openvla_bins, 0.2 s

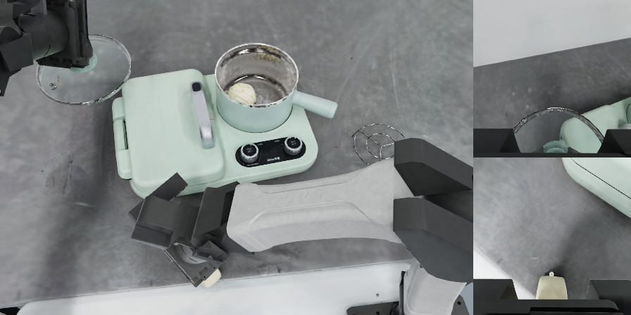R -57 187 742, -27 27 93, 70 -61 38, 24. L -255 -170 714, 10 -39 91, 99 13 -6, 27. Camera 760, 1 -53 -85

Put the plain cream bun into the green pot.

130 115 110 130 133 131 63 128 128 128 128 128 128 0
